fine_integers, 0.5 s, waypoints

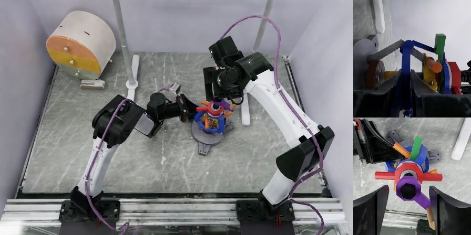R 327 -130 247, 47 7 -88, 14 -99 0, 63. L 356 -96 99, 27 -96 -1, 1 0 100, 12. Camera -175 42 954, 51 -4 -86, -1 -100 4
32750,-13037,24662,-29997,-2127,-7670,6346,35551,-9562,9894,15644,2203,2011,1189

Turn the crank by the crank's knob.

30657,-15169,28904,-28967,-3036,-9683,5331,35534,-9572,9901,15642,2192,2012,0
